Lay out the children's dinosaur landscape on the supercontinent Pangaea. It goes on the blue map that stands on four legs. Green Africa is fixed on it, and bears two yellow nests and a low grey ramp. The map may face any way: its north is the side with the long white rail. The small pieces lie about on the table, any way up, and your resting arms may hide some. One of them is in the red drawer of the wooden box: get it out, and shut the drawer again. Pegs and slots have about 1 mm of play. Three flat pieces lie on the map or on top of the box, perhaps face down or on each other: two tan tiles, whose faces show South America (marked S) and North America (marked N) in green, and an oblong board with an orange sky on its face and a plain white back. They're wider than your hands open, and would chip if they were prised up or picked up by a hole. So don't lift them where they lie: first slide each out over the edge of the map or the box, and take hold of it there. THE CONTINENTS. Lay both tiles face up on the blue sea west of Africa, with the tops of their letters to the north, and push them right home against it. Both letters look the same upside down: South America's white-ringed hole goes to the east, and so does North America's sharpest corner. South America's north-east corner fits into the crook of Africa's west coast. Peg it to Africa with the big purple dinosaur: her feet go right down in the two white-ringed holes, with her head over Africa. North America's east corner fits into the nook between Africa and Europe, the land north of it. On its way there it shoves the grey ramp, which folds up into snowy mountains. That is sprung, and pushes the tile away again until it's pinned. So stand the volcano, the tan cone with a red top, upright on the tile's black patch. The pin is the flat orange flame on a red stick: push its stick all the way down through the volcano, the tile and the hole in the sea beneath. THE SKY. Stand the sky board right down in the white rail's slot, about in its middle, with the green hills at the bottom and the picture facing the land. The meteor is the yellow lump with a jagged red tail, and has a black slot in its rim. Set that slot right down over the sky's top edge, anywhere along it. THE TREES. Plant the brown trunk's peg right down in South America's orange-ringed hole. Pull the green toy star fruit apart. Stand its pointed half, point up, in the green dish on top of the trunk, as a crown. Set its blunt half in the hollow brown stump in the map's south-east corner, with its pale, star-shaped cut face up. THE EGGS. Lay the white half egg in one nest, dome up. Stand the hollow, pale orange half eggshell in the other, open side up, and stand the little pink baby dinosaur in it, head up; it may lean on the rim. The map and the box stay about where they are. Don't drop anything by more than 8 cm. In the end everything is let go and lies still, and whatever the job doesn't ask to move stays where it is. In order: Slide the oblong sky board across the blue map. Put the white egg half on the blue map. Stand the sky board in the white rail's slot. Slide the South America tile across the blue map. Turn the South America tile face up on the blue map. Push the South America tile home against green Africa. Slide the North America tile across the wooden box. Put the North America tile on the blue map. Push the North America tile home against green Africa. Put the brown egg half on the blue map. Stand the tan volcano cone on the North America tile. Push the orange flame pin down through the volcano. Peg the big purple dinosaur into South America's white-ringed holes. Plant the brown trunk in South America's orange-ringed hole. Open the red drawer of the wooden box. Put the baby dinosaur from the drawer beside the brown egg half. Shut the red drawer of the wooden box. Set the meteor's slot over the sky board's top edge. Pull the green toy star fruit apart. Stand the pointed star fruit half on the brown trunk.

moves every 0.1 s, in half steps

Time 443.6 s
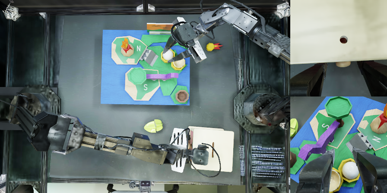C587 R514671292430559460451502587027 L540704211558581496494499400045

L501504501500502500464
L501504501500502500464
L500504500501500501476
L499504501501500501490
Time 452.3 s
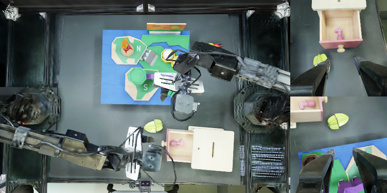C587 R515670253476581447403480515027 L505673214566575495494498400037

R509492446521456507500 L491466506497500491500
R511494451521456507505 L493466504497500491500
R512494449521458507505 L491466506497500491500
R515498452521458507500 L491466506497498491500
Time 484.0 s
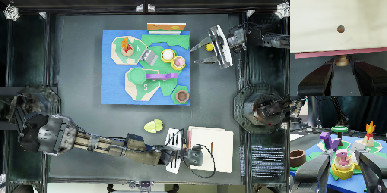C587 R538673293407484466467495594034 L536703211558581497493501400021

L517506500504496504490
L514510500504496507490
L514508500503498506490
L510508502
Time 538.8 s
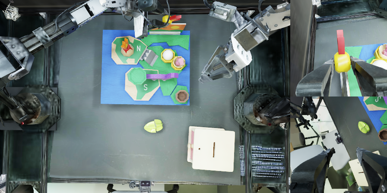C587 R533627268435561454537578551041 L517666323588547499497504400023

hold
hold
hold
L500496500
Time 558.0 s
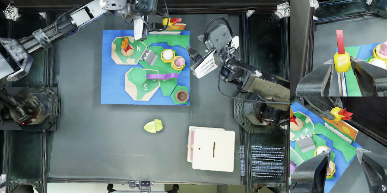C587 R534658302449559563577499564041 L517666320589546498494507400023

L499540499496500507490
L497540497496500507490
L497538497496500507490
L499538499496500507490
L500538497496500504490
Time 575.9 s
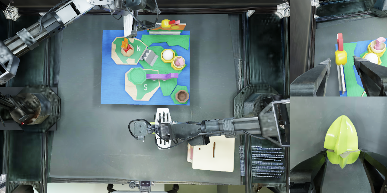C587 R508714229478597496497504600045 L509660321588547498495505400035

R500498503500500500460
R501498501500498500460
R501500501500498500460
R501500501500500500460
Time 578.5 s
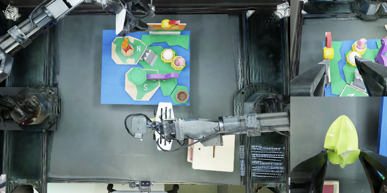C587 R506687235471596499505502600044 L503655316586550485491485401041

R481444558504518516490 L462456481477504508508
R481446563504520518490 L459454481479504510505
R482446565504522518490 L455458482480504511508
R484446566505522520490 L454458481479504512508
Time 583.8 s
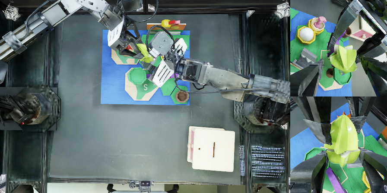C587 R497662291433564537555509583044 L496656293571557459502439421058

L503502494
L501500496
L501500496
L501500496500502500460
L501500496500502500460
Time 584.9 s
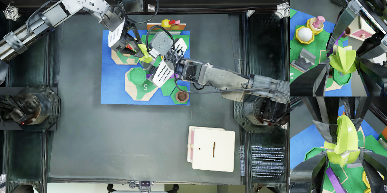C587 R497662291433564537555509583044 L496656292571556458501439421036

hold
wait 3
L496492507
L490484513
L484476518
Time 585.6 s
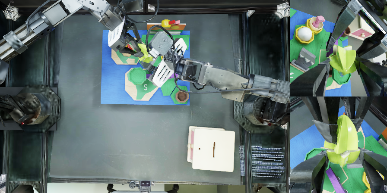C587 R497662291432564537555509583044 L496656292570557457501439421036

L481470521
R504504501 L478468527
R506506500 L477466531
R504506499 L473464529
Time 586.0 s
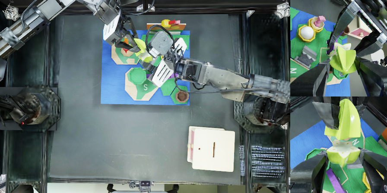C587 R497661291432563537555509583044 L493653295570557457502438422036

R501504499 L470458529
R501504499 L461450535
R503504500 L454442539
R501504499 L464454529
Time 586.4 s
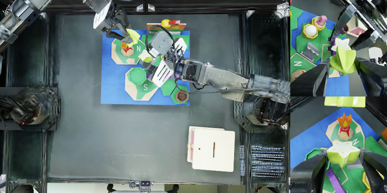C587 R497661291432564537555509583044 L487646301570557456502437422036

L480470514
L491478503
L494480500
L494482497
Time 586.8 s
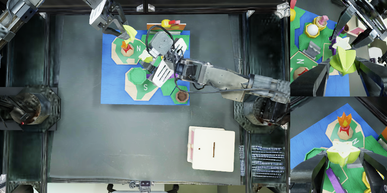C587 R497662291433564537555509583044 L486645302570557457502437422035

L494482500
L496486499
L497492500
L499496501
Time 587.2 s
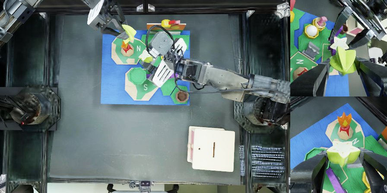C587 R497662291433564537555509583044 L485643302571557457502438421035

hold
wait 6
R500490514508500506490
R495478527514498511490
R495462544524492519490
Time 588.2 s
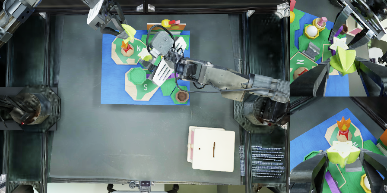C587 R496660294430559539553507584044 L485643302571556457501439421035

R496452554529490522490
R501456550534484523490
R502462540534480523490
R507474521532476522490
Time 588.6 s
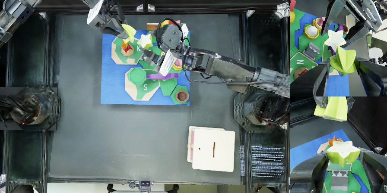C587 R496653301419541541544497590044 L485643302571556457501439421035

R508482509531472520490
R513492493528470520490
R516498482525468520490
R522506468521464519490
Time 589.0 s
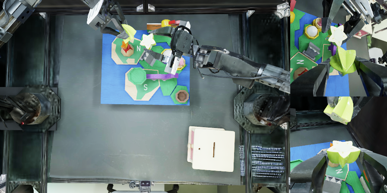C587 R498652300408525530526485595044 L485643302571556457501439421035

R527510457518462516490
R535516444515460516490 L502510487503502509490
R539522434510458516490 L505522476504504516490
R542526431505460514490 L509530461508506523490
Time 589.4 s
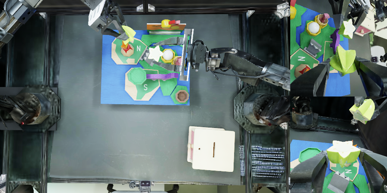C587 R503654291402515510507478597044 L485645302569560458504440420035

R543528430503462511490 L515534449512508527490
R536522445500470508490 L512528458511508523490
R539522445496472507490 L509526463514506523490
R543528441493472507490 L506528463515506524490
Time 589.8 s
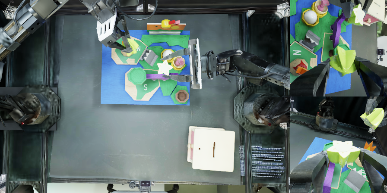C587 R511658279401508487486477596044 L487651294556573460510447416035

R542528445491474506490 L506528466517506523490
R545532445486474505490 L508528462518506521490
R549536444482474504490 L505528465520504523490
R543534450482476504490 L505524470520504520490
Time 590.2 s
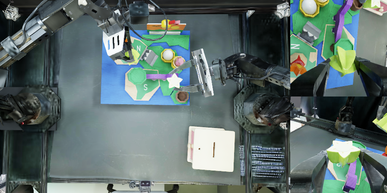C587 R518662268404502470471482594044 L487656288544583467513457411035

R546536450479476504490 L505520470522504520490
R550540448476476504490 L506518472525502520490
R546536455477480503490 L506514475524502516490
R532554469482488501490 L507514476528502515490
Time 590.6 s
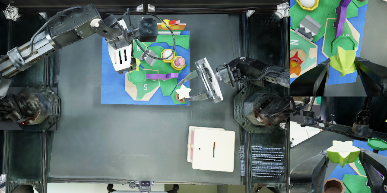C587 R526667260410494458458491590044 L488660284533592478516471406035

R521568479486494500490 L507512479530500513490
R516564487487496498490 L507506479525500512490
R510540493492498497490 L509510475530502510490
R506520497494500497490 L510514479537500512490
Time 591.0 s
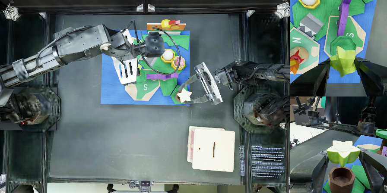C587 R528674258411492455456494589044 L489661280527596493517488402035

R504512499494500497490 L509512483527502507490
R504510499494500497490 L504520487515502504490
R504510499 L499526501508498503490
R504508499 L497530503506496503490
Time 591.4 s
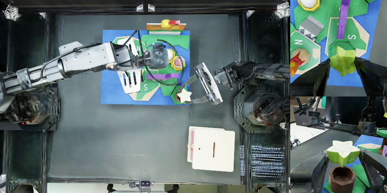C587 R528675258411491455455495589044 L491663278525597501515497401035

R503508500 L496526499506498503490
R501504499 L497524497
L497522494
L499522496504500501490
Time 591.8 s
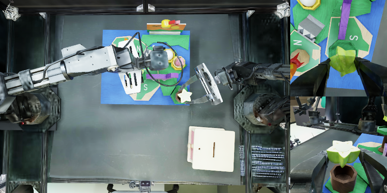C587 R528676258411492455456496590044 L491667278525597503516499401035

L497520497
L497514497
L497508497
L496506499
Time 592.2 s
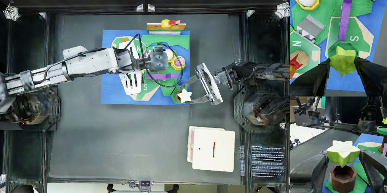C587 R528676258411492456456497590044 L491669278524597503516499401035

L494506497
L497504497
hold
hold
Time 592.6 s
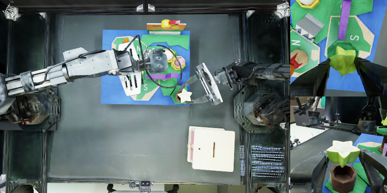C587 R528676258411492456456497590044 L491669277524597504516500401035

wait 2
R501506501501500499490
R501512504504500499490
R501512501
R501514504506502500490
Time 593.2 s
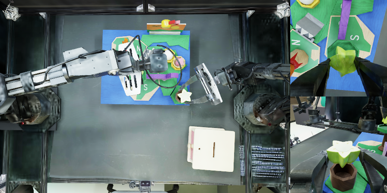C587 R529677258411493455456495590044 L490669277524597504516500401035

R501514507
R500512506
R501508504
R501502504
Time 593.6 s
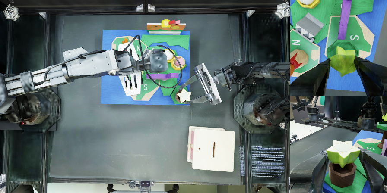C587 R529679258410493456456494590044 L490669277524597504516500401035

hold
hold
hold
hold
hold
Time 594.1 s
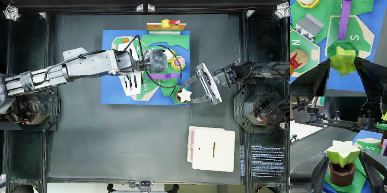C587 R529679258410493456456494590044 L490669277524597504516500401035

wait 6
R500504500
R500508500
R500512500
R500512500
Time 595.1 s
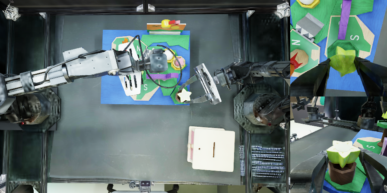C587 R529680258410493456456494590044 L490669277524597504516500401035

R499512501
R499512501
R499512499
R500514497
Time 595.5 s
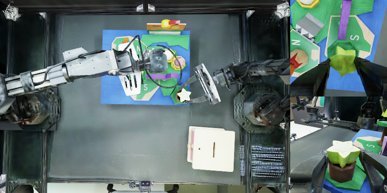C587 R529681259411492456457493590044 L490669277524597504516500401035

R500500500500500500490
hold
hold
hold
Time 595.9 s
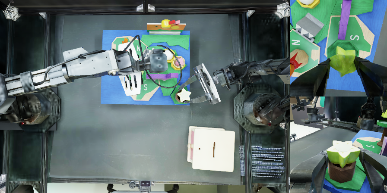C587 R529681259411491456457493590044 L490669277524597504516500401035

R500500500500500500514
R500500500500500500513
R500500500500500500511
hold
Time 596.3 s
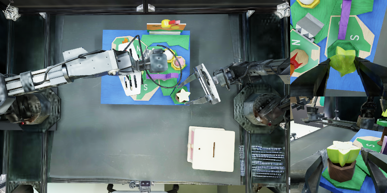C587 R529682259410492456457493590056 L490669277524597504516500401035

hold
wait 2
R515488507
R531478515
R549466525
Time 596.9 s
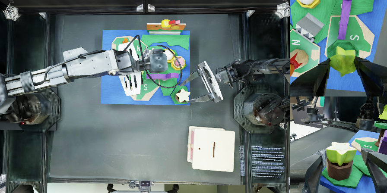C587 R532679261411492456457493590056 L490669277524597504516500401035

R560460525
R544474513
R523488500
R507500490
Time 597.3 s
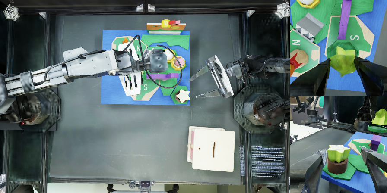C587 R538675264410492457457492590056 L490669277524597504516500401035

R503502492
R503502492
R503502492
R501500496
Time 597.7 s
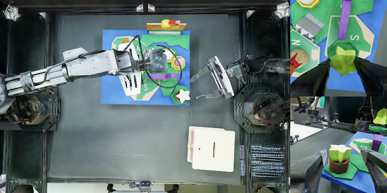C587 R538675264410492456457493590056 L490669277524597504516500401035

hold
hold
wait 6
L503504500501500504490
L501512499498498510490
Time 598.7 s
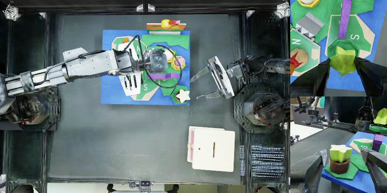C587 R538675264410492456457493590056 L490669277523597504516501401035

L504514499497500508490
L504512499497500506490
L506508500
L506506500
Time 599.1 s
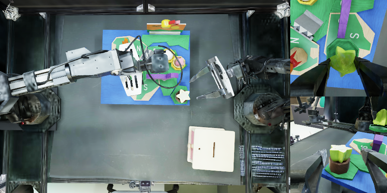C587 R538675264410492456457493590056 L490670277520598503516500401035

L506508500
L506506500
L504504501
L503502500
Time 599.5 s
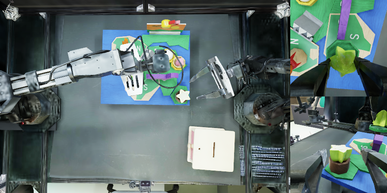C587 R538675264410492456457493590056 L491671277520598503516500401035

hold
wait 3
L500504500
L500508500
L500512500
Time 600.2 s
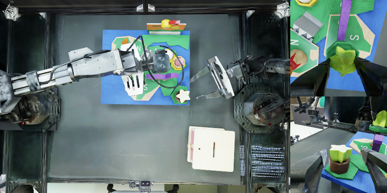C587 R538675264410492456457493590056 L491671277520598503516500401035

L497518500
L496522501
L494524500
L494522500
